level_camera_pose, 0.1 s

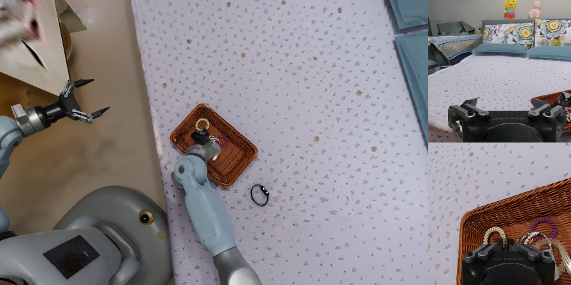R -32 1138 203, 12 81 57, 62 39 -68, 8. L -353 918 282, 83 29 48, 50 0 -86, 104. Camera 1166, 0 99 13, 100 0 0
R492784301512581557562539432008 L412729321583529548550500414104

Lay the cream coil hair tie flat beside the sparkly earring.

R492786301512581557562539431002
